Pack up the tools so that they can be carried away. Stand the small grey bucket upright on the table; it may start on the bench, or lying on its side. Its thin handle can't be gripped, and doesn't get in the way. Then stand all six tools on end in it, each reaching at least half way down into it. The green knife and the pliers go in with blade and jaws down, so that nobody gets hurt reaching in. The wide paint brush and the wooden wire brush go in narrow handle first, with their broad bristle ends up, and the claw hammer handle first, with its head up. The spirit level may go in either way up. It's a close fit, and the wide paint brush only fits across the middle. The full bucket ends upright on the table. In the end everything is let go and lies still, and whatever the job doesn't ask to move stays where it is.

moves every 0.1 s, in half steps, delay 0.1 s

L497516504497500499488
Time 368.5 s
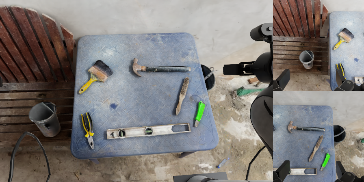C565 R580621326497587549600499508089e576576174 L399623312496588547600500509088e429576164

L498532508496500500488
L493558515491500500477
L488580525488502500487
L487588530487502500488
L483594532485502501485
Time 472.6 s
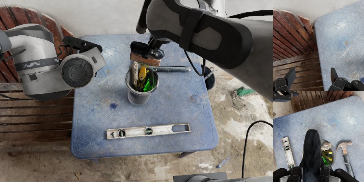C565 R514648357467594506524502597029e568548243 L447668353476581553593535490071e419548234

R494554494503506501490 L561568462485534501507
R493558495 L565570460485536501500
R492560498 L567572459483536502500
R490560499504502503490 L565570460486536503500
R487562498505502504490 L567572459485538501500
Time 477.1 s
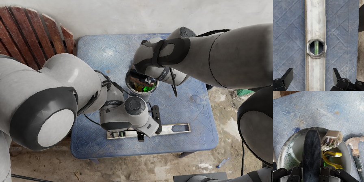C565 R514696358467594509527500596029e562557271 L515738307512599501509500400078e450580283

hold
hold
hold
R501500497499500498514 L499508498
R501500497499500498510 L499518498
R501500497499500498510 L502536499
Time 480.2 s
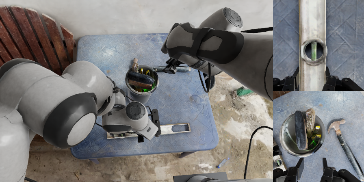C565 R538675360468594514542500591040e570549252 L516749307512599501509500400048e458588285

R506500503
R506500503
R506500503
R506500503
R503498505
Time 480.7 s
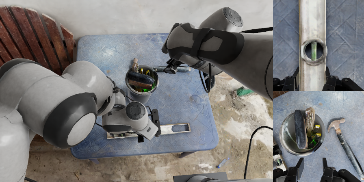C565 R539675360469594514542501591040e570549252 L516749307512599501509500400048e458588285

R500498504
R497498506
R496498505
R496500505
R497502504
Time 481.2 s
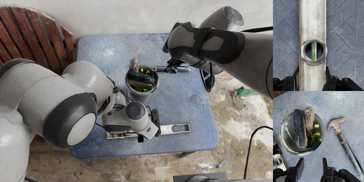C565 R540675360469594514543501590040e570549252 L516749307512599501509500400048e458588285

hold
R498504501
R498504501
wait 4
L499490498
L499478498
L495450498505506504490
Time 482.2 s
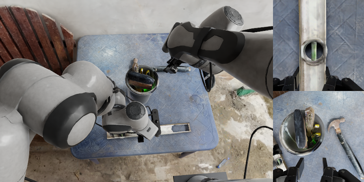C565 R539675360469594513543501590040e570549252 L516749307512599501509500400048e458588285

L490422499511512508490
L483392498520520516490
L473370497529528523490
L464358497536532528490
L460352497540534531490
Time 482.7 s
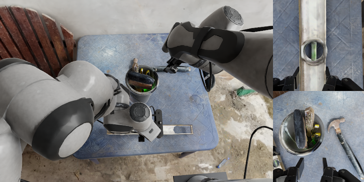C565 R539675360469594513543501590040e570550253 L516740308508599508499508400048e458580278

L454354500540532531490
L454356503540532531490
L452360508539532529490
L451364511539532529490
L452364512539532529490
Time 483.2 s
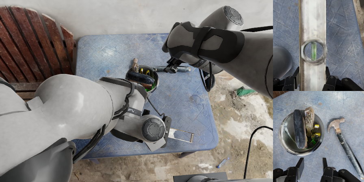C565 R539675360469594513543501590040e570550253 L514718309496595530474528408048e455564260

L453366514539534529490
L456366515537534530490
L457366517538536532490
L459366520538536532490
L461366521540536531490
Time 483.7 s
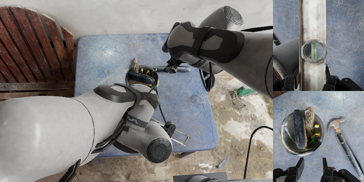C565 R539675360469594513543501590040e570550253 L511698312491585552451542423048e447555246

L462366523540536531490
L463366525541536533490
L464364526541536533490
L465364528541536533490
L466364530541534533490
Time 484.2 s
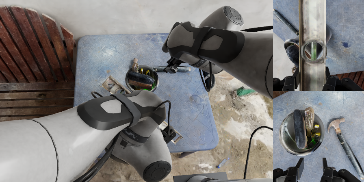C565 R539675360469594513543501590040e570550253 L510678317493570571430547447048e437550235

L467364532541534533490
L468366533542534534490
L470366537542534534490
L471366539543532533490
L470366541543532533490
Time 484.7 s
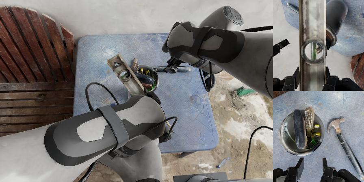C565 R539675360469594513543501590040e570550253 L509657323502552585414544475048e427548226

L470366546543532533490
L471368548543532533490
L474376548541532533490
L476386547541532533490
L479408550539530533490
